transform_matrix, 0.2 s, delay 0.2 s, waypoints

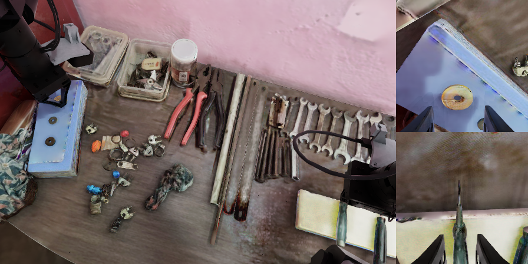R 133 -328 60, 3 -2 -100, -41 -91 1, 28. L 397 222 70, -2 1 -100, -78 -63 1, 42. Camera 62 -8 561, 42 -9 -90, -11 -99 5
right matrix: 0.913 -0.407 0.029 0.133 -0.407 -0.913 -0.025 -0.328 0.036 0.011 -0.999 0.060; gripper: 0.028
left matrix: 0.629 -0.777 -0.017 0.397 -0.777 -0.629 0.008 0.222 -0.016 0.008 -1.000 0.070; gripper: 0.042

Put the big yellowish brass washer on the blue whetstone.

right matrix: 0.910 -0.414 -0.020 0.135 -0.414 -0.910 0.006 -0.332 -0.021 0.002 -1.000 0.106; gripper: 0.029
left matrix: 0.629 -0.777 -0.001 0.417 -0.777 -0.629 0.005 0.221 -0.005 -0.003 -1.000 0.128
